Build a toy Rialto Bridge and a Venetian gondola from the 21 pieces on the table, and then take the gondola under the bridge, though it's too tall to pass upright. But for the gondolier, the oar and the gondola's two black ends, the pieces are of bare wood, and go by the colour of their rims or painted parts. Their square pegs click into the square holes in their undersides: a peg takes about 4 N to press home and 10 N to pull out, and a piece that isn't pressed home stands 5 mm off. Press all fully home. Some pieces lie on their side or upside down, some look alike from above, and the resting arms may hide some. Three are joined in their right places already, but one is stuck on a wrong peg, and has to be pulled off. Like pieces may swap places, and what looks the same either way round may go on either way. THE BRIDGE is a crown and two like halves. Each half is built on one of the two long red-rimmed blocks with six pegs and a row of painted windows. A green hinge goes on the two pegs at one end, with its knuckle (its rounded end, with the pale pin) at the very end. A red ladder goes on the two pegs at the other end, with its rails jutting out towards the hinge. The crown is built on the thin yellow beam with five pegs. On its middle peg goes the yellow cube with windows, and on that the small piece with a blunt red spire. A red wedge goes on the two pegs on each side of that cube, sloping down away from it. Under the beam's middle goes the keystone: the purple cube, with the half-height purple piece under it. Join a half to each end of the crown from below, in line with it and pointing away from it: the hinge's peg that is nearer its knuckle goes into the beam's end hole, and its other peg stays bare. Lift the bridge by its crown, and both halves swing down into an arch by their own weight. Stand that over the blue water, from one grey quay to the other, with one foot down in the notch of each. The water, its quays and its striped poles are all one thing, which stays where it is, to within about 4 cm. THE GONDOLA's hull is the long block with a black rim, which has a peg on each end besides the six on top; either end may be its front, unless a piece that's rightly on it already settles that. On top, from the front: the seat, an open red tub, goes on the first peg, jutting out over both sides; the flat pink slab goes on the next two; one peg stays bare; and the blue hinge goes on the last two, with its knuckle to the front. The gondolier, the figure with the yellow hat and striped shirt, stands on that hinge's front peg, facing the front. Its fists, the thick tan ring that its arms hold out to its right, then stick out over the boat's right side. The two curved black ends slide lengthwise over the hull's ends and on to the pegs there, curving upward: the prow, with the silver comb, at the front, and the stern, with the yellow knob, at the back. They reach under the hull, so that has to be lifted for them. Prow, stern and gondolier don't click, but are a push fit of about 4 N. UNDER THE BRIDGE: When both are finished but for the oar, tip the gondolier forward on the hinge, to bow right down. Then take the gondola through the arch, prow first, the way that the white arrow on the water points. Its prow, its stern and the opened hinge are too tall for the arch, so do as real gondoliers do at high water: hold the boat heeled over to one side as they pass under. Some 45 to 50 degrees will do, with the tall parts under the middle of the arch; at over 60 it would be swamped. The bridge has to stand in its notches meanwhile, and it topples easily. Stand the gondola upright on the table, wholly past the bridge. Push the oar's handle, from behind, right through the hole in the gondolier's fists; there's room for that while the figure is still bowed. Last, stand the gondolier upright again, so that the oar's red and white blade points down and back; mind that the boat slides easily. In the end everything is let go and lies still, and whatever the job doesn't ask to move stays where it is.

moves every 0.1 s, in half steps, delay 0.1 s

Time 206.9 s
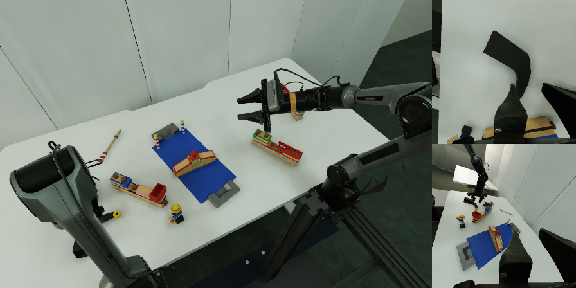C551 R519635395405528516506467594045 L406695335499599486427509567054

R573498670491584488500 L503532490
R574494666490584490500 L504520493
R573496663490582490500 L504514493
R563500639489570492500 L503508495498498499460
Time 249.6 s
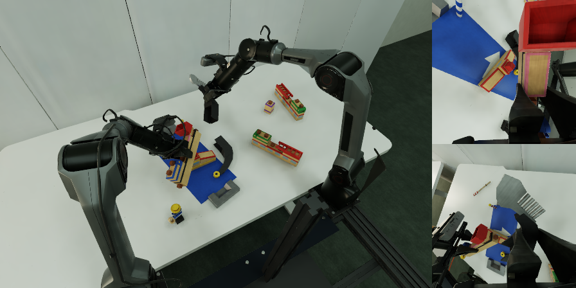C551 R495652425444583508561535571032 L481671377565574519576439477031

L571456507495474477490
L553462506498482483490
L531472506501490489490
L518476505501496494490
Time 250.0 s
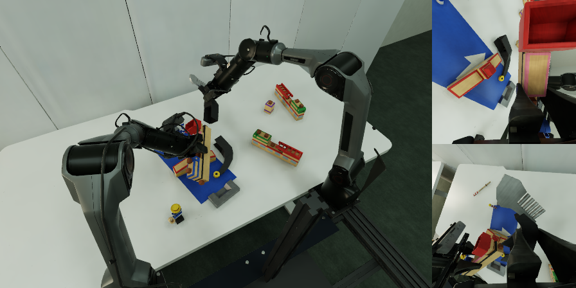C551 R494652425444583508561535571032 L491667378569568525571430491031

L510480503
L510480503
L509480505
L510480503
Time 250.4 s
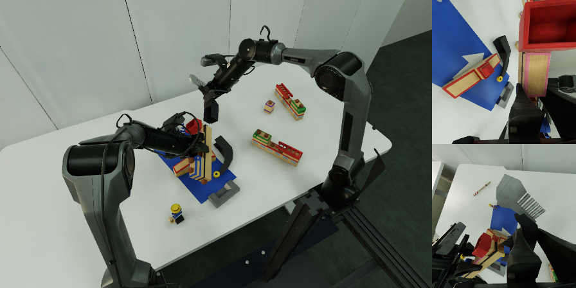C551 R494652425444583508561535571032 L492666378570567526571430493031

L510480503
L510480503
L510480503
L509480505
L507482504
L505486503
L504488502
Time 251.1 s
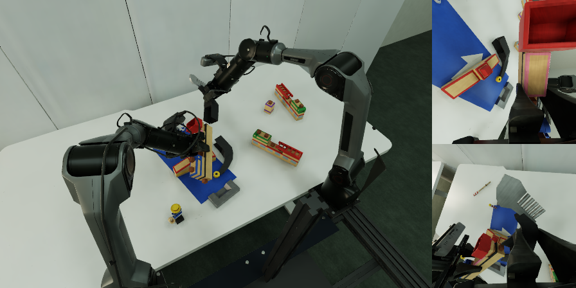C551 R494652425444583508561535571032 L493665378570567526570429493031

L504488502
L504488502
L504488502
L504488502
L504490502
L504494500
L503496499
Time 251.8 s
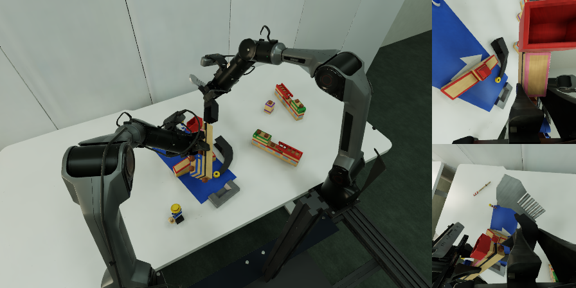C551 R494652425444583508561535571032 L493664378570566527570429492031

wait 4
R499504497499504497490
R497510494500508496490
R496514486501510494490
R498516483502510492490
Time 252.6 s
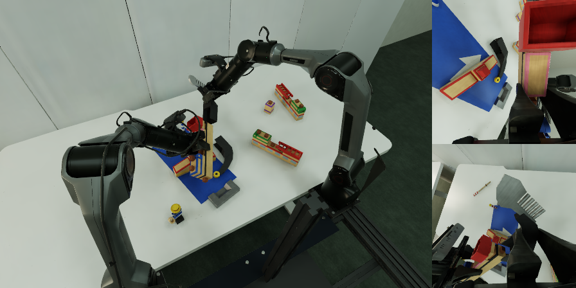C551 R493653424445583508563534570032 L493664378570566526570429491031

R500510487503506495490
R503506490
R502502496
R500502500
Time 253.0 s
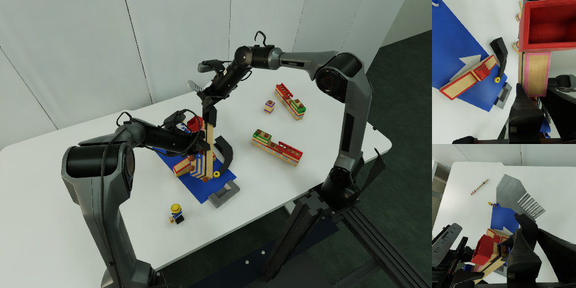C551 R493655421447584510565533568032 L493664378570566526570429491031

R496506503500500500490
R493510501
R493512501499498497490
R493512501
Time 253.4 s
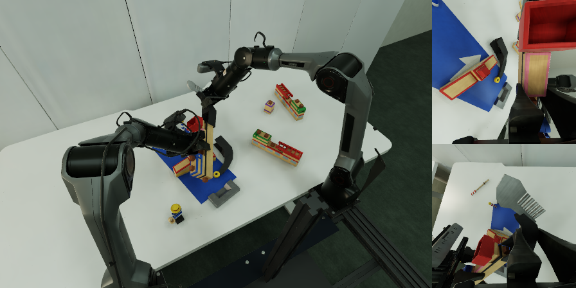C551 R492655421447584510565533569032 L493664378570566526570429491031

R492512498495496497490
R494510494492494498490
R493512487490490497490
R493514480486490497490
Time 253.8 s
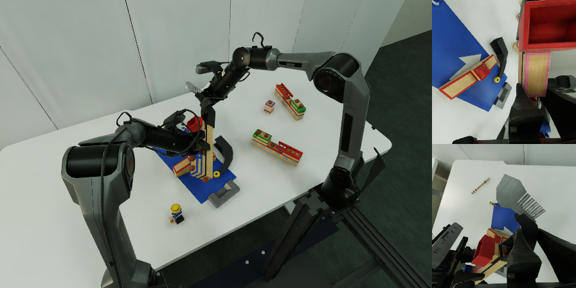C551 R491656420447585508563533570032 L493664378570566526570429492031

R496516475484490496490
R497514471486492497490
R497510476490494497490
R497504480495496497490
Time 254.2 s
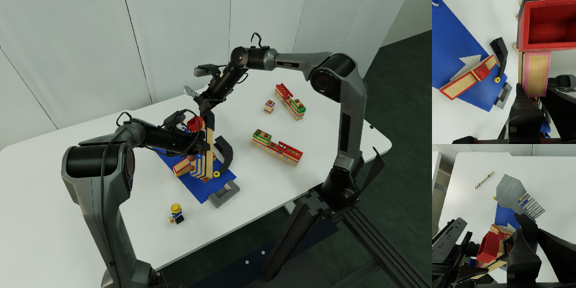C551 R490657417447585500560537571032 L493664378570566526570429491031

R498506483495496497490
R498504483495498497490
R498504483
R499506481
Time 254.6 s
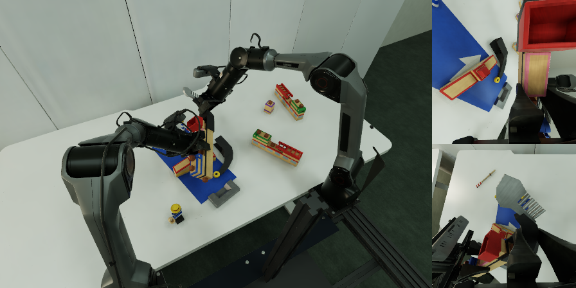C551 R490657416448585499560537571032 L493664378570566527570429491031

R499506477
R501508473495502497490
R500506479
R500502487
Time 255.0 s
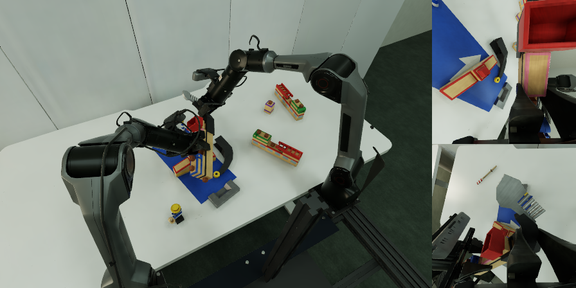C551 R490658412449586497560538571032 L493664378570566527570429491031

R502508471492500498490 L494494515504494500490
R504516452487496495490 L488486530509488500490
R503520436481492492490 L481478542512484500490
R503526420476488489490 L475472555515480501490
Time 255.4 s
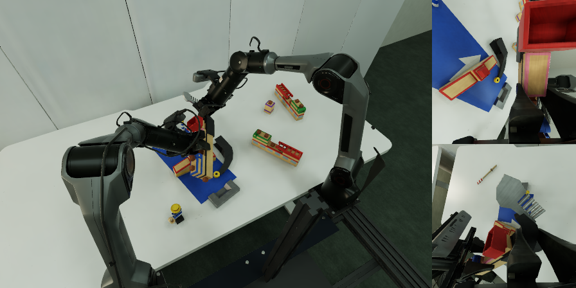C551 R490658411448586497560539570032 L493664378570566527570429491031

R503528411474486488490 L469466565518476501490
R505532395470482484490 L468458571521474500490
R504532397472482485490 L466460570521474500490
R506530398472482485490 L467460569518474501490
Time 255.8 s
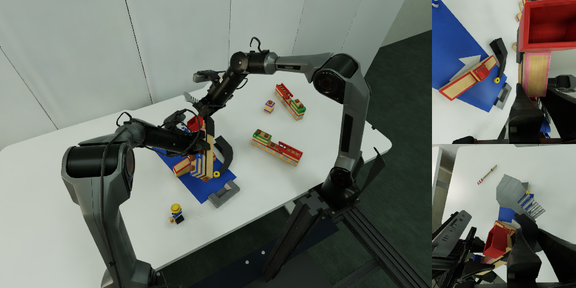C551 R490658411448585497560539570032 L493664378570566527570429491031

R504524427479488488490 L478472549513482500490
R502516455488492493490 L488484530509490500490
R501508478493496496490 L495492513504496500490
R500502500500500500490 L502502496500502500490
hold
R500504496 L498500504
R501504494 L498500504
R501504494 L498500504
R501504494 L498500504
R501504494 L496500503
R501504494 L498500504
R501504494 L498500504
R501504494 L498500504
R501504494 L498500504
R501504494 L498500504
R501504494 L498500504
R500504496 L498500504
R500502496 L498500504
R500502496 L498500504
R500502496 L498500504
R500502496 L498500504
R500502496
R500502496
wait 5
R500500500
hold
R500498500
R501498503
hold
R503498504
R503498504500500500518
R503498504500500500518
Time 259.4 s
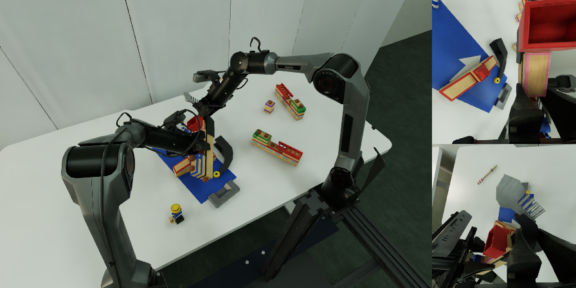C551 R490658411448585497560539570033 L493664379570566527570429491031

R501498503500500500516
R504498509 L502500492
R503498511 L502500492
R503498511 L502500492
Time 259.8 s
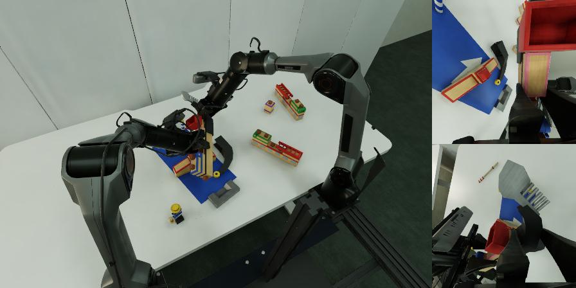C551 R490658409448585495560540569049 L493664380570565529570429491031

R503498511 L503500490
R507492513 L502500492
R509488512 L502500492
R518474512 L503500490
R526462512 L505500491
R531454515 L505500491
R532450517 L502502492
R527458522506504501500 L502502492
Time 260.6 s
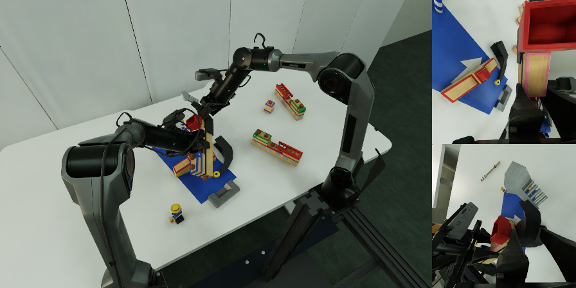C551 R493654407449585493559541570050 L493664380570565529570429491031

R522466526506504501500 L502502492
R521486520508510498500 L488500489498502504490
R521502516510518494500 L472500485498500508490
R528526504513532489509 L436500476497496519490
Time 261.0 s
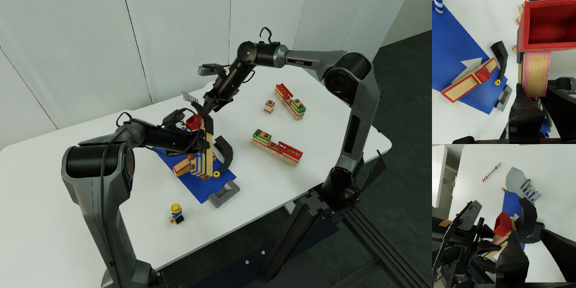C551 R496650407449586494560541569050 L492663380569566530570429491031

R528544495515540485509 L404500468496492528490
R531556485517550482505 L384502462495490534490
R532560483519554481500 L377504458494490536490
R532560483519556481500 L402506462495492529490
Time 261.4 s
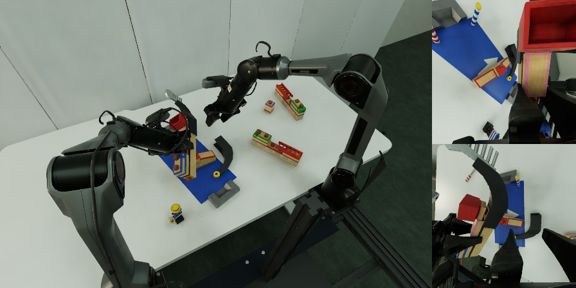C551 R501659401459591507577530556058 L477662377558574534579440495031

R531558485520556484500 L427508467495496522490
R530558482520556484500 L461510476495498513490
R530560478519558483500 L485510482494500506490
R530568478518558480500 L495508484495502504490
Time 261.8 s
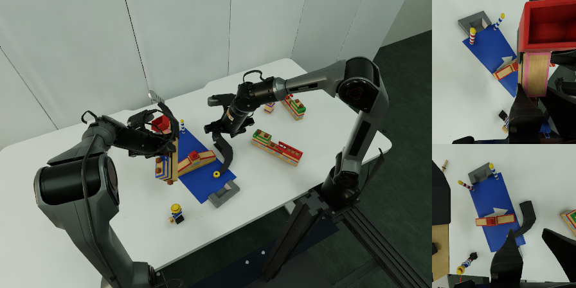C551 R507670395476594525594515531058 L466662375549580535586448499031

R535576478517556477500 L499508486
R534570489515546481500 L499508486
R527560497512536486500 L499508486
R516540509509522491500 L499508486
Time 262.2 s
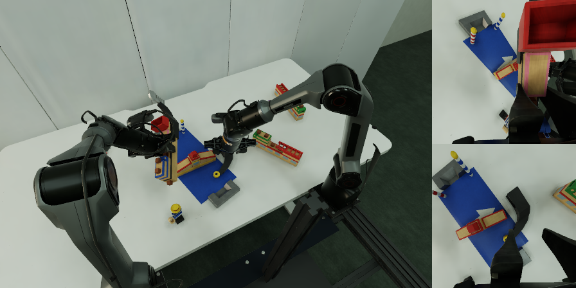C551 R511682389495594535600503504058 L466662375549580535586449499031

R508526514507510495500 L499508486
R504512518506502497500 L499508486
R502504517 L499508486
R501502514 L500506488
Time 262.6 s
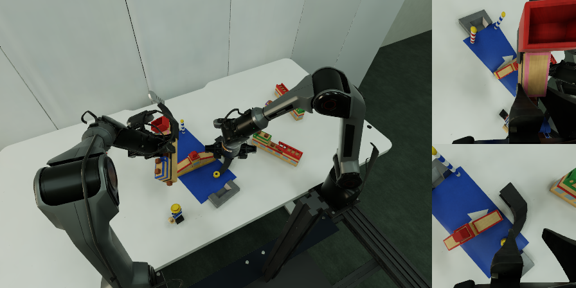C551 R513686389501593537600501497058 L466662374548580535586449499031

R501502514 L499502493
R500502513
R500502513
R500502513
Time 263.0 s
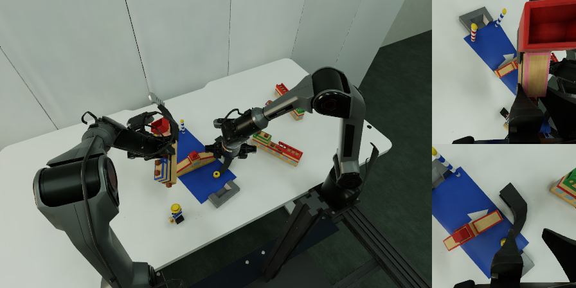C551 R513686389501593537600500497058 L465662373548581534586450499031

R501502514
R501502514
R500500512
R500502512
R500502512
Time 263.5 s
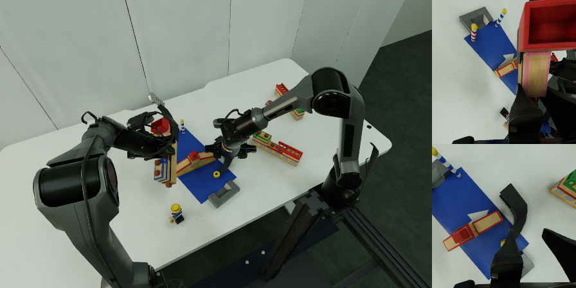C551 R513686389501593538600500497058 L465662373548581534587450499031

R500502512
R500500512
R500500512
R500500509
R501500507
R501500507
R501500507
R501500507
R501500507
R499500506
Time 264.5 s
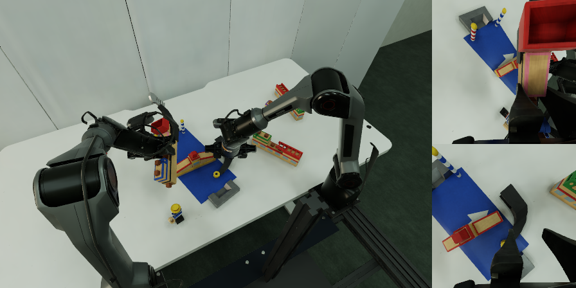C551 R513686390501592538600500498058 L465662373548581533586450499031

R500500504
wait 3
R500504504 L501502503498492499490
R501510507 L502502505498486499490
R499522511 L504502514497470496490
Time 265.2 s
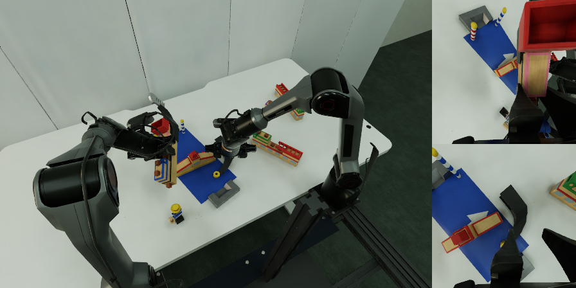C551 R513686390501592539600500498058 L466663372548581533586449500031

R498530512 L505502523497456496490
R498540517 L507500533498440495490
R498546520501500503500 L507500538498428495490
R498548520 L507500538498424495490
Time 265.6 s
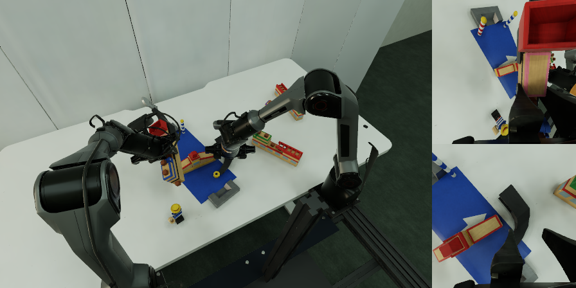C551 R513692393501592539600499498058 L468664375539582542581448526031

R497546519 L504498539498426495490
R497536514 L501498535500432496490
R498530512 L498498533501438498490
R498520508 L497496530501446498490
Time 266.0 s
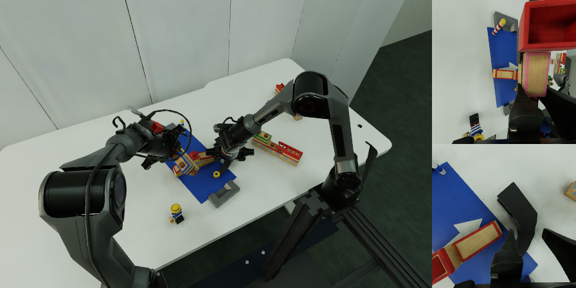C551 R513698396501592540600500497058 L470665379525583550566448554031

R498512504 L497494530503452499490
R499506502500500500460 L497492530504460500490
R498504499500502500460 L500490534507466499490
R500492500500502500460 L501488532509478500490
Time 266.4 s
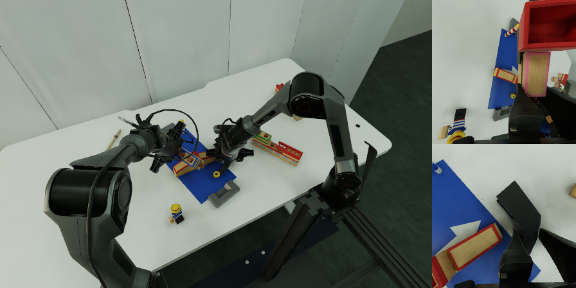C551 R513700397501592540600500497039 L469666380512585551548450572031

R500482500499502502466 L502488530509486500490
R514460508498504504466 L503488527511494501490
R527436517497508505466 L504490525511498501490
R554414534496518507490 L505490523508502502490
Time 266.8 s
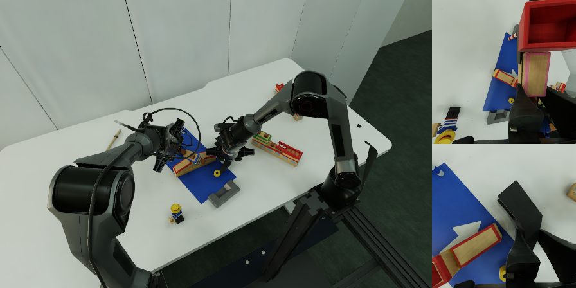C551 R514697397500592539600501496034 L469665381506585552540450577031

R575406546493524508490 L506490522508504502490
R598406558492530511490 L506490522508504502490
R610408565491534513490 L506492519508504502490
R617416569490536515490 L506492519508504502490
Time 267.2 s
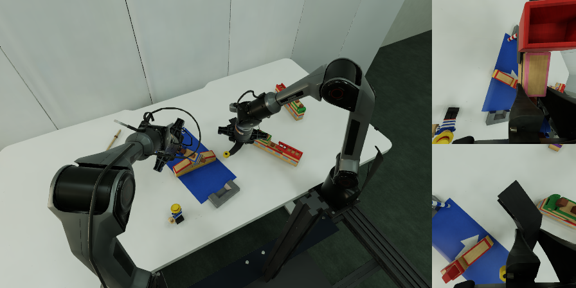C551 R526683406500593537598507482034 L469665382506585552540450577031

R618420567490536518490 L506492519508504502490
R616432563488534518490 L506492519508504502490
R611440560487530520490 L506492519508504502490
R576454528482516524490 L504490518508502502490
